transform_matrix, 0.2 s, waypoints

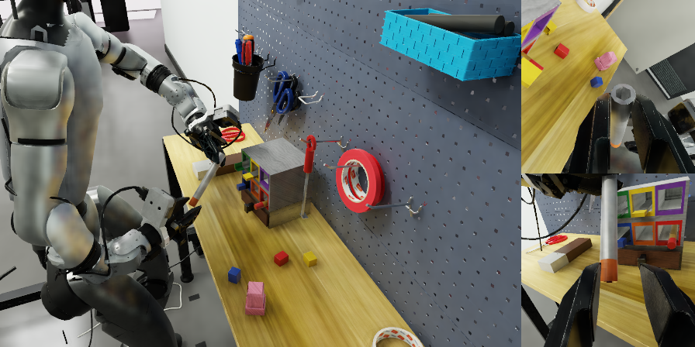R 182 -40 101, 76 65 4, 65 -74 -19, 29. L 250 15 164, 22 -93 -31, -59 -38 71, 15. Camera 162 -711 605, 20 81 -55, 97 -24 0
right matrix: 0.093 0.648 0.756 0.182 -0.164 -0.739 0.654 -0.040 0.982 -0.185 0.038 0.101; gripper: 0.029
left matrix: 0.774 -0.595 0.218 0.250 -0.028 -0.376 -0.926 0.015 0.633 0.711 -0.308 0.164; gripper: 0.015

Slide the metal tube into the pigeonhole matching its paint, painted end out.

right matrix: 0.116 0.658 0.744 0.180 -0.154 -0.728 0.668 -0.031 0.981 -0.192 0.017 0.095; gripper: 0.030
left matrix: 0.774 -0.595 0.217 0.250 -0.028 -0.375 -0.927 0.015 0.632 0.711 -0.307 0.164; gripper: 0.000
